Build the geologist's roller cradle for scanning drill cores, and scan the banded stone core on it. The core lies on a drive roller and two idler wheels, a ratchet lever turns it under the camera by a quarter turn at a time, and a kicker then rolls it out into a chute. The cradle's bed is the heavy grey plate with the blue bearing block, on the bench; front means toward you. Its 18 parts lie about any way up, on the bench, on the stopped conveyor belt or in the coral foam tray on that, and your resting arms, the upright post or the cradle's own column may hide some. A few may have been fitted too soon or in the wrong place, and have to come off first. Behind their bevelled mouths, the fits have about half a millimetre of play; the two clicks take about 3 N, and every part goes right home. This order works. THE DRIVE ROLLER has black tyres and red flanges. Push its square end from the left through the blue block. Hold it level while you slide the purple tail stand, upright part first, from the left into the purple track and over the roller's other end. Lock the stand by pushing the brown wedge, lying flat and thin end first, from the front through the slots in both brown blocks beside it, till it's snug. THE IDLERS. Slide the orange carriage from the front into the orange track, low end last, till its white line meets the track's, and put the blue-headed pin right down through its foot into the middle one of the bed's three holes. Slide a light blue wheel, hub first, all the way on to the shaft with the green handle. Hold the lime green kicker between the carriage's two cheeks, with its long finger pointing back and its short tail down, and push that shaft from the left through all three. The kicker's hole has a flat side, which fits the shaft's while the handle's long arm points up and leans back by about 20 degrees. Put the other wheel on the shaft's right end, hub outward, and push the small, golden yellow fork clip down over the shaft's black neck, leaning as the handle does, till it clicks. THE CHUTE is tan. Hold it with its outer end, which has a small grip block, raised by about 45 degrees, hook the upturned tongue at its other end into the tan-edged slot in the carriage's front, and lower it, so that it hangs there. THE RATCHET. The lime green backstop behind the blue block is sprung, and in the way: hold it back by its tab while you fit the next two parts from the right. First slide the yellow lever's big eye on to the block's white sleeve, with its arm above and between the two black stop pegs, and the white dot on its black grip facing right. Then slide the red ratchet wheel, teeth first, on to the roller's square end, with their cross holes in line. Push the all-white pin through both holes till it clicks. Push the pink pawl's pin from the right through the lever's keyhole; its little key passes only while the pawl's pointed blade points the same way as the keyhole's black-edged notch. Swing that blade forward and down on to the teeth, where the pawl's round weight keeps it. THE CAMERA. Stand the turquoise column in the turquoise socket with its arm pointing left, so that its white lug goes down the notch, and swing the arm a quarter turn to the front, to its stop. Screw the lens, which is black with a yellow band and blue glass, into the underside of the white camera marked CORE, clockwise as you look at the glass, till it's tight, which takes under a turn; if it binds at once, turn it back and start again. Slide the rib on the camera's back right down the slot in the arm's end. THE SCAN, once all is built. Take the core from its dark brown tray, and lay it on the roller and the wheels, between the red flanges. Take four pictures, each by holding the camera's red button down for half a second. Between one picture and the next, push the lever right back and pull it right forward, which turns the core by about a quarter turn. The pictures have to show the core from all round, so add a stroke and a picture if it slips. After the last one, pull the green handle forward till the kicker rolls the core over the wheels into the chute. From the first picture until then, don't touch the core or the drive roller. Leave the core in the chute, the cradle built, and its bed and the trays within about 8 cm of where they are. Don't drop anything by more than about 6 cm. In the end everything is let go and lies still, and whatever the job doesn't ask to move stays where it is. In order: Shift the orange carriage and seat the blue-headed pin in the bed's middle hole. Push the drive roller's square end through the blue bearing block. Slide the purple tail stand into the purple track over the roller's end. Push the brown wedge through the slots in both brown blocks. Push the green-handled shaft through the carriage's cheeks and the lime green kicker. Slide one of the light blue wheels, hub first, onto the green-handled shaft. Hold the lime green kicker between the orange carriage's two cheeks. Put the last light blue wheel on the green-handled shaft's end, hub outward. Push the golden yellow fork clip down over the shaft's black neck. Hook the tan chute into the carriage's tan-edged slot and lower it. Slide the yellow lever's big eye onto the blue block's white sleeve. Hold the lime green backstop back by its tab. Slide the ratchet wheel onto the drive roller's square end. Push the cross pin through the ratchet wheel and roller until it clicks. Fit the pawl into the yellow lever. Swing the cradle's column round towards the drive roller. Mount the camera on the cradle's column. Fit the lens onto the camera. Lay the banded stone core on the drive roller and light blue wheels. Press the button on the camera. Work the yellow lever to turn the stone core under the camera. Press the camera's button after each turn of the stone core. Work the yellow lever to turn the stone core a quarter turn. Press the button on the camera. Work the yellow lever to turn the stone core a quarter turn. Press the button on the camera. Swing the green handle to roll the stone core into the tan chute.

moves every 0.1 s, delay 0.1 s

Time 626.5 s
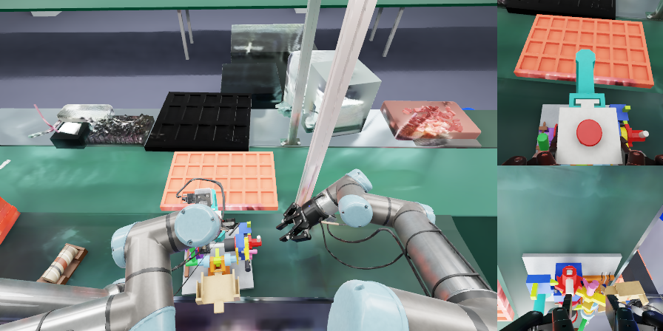C547 R527703362431570483517493402041 L474673353495587548599500511061

L500504500
L500504500
L500503500
L500502500
hold
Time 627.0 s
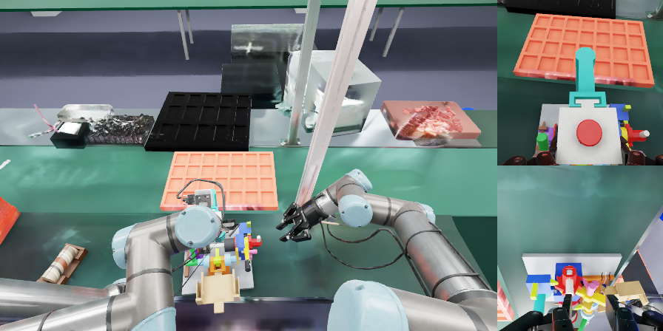C547 R527703362431570483517493402041 L474674353495587548599499511061

hold
hold
L500501501500500500514
L500501501500500500512
L500501501500500500512
L499501501500500501512
